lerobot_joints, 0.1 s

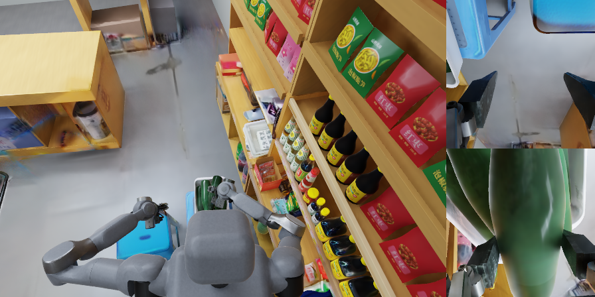R joints -22 70 -32 79 -72 20 -57, 552 15 125, 41 21 -89, 16 94 29, 61. L joints 23 -18 40 -111 66 -26 45, 427 323 189, 39 -3 -92, -12 99 -9, 68. Camera -122 7 1573, 56 -3 -82, -3 -100 2
{"right_j1.pos": -22.4, "right_j2.pos": 70.1, "right_j3.pos": -32.0, "right_j4.pos": 79.0, "right_j5.pos": -72.3, "right_j6.pos": 19.5, "right_j7.pos": -57.0, "right_grip.pos": 69, "left_j1.pos": 22.5, "left_j2.pos": -18.2, "left_j3.pos": 40.3, "left_j4.pos": -111.3, "left_j5.pos": 66.2, "left_j6.pos": -26.1, "left_j7.pos": 44.7, "left_grip.pos": 77}

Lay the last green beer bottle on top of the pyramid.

{"right_j1.pos": -18.7, "right_j2.pos": 72.8, "right_j3.pos": -33.1, "right_j4.pos": 75.9, "right_j5.pos": -71.1, "right_j6.pos": 24.3, "right_j7.pos": -59.2, "right_grip.pos": 48, "left_j1.pos": 22.6, "left_j2.pos": -17.3, "left_j3.pos": 40.3, "left_j4.pos": -111.7, "left_j5.pos": 66.2, "left_j6.pos": -26.2, "left_j7.pos": 44.1, "left_grip.pos": 77}
